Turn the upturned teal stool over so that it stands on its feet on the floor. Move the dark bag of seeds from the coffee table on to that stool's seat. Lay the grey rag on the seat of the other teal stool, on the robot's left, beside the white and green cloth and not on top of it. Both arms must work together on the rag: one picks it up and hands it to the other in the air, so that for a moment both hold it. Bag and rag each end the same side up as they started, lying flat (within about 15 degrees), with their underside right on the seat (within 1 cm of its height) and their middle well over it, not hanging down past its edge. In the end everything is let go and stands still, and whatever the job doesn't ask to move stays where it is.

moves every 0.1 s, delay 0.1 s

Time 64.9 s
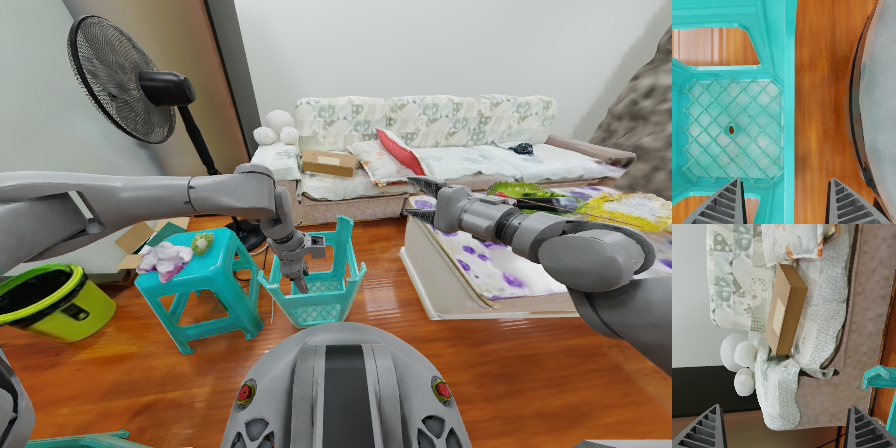C538 R551567369467526591509597475083e613586223 L474642342509599509509508401056e401526303 E500539

L503492511
L502496507
L502498505
L501499502
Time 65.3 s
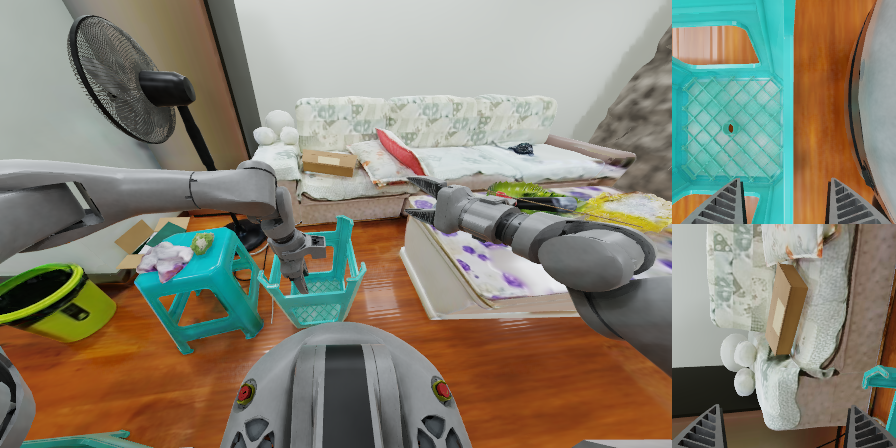C538 R551567369467526591509597475083e613586223 L475640345510599511509510401056e402523304 E500539

L501500501
hold
hold
hold
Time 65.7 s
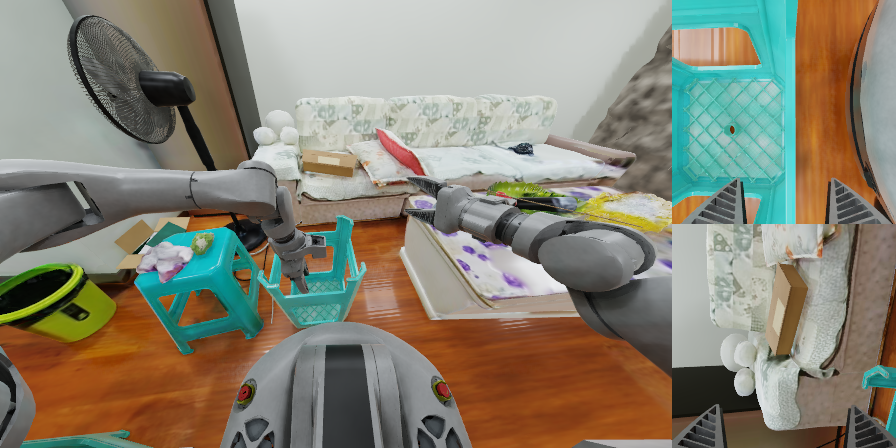C538 R551567369467526591509597475083e613586223 L475640345510599511509510401056e402524304 E500539

hold
L501509500
L502517501
L503529500
L504536501e512512509
L504531499e512507509
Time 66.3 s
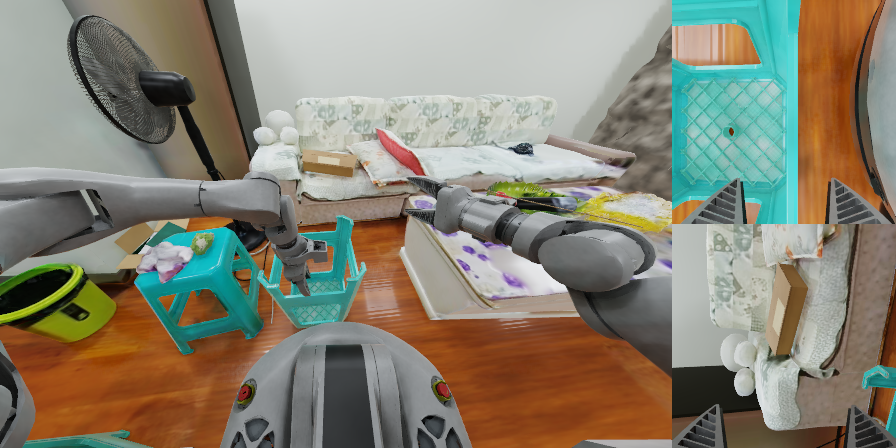C538 R551567369467526591509597475083e613586223 L476648346510599511509510401056e404526305 E500539

L506526503
L505530505
L503524500
L503523499
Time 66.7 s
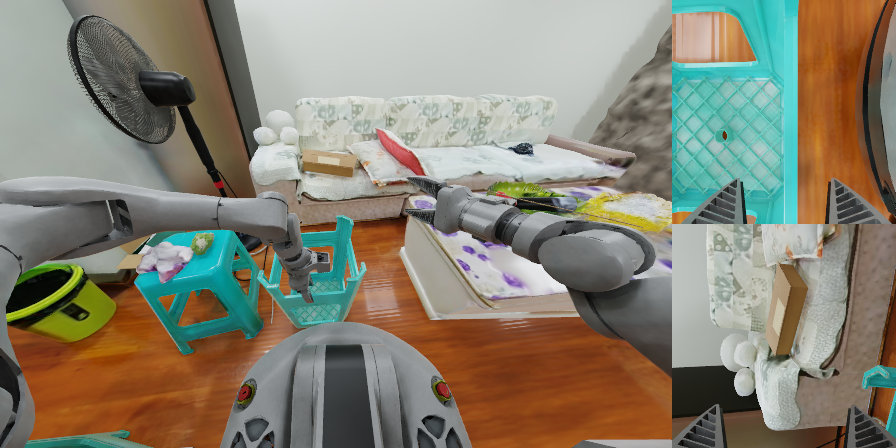C538 R551567369467526591509597475083e613586223 L477659347510599511509510401056e408530308 E500539

L503525503e512508507
L502521501e511504507
L503514503
L503514504
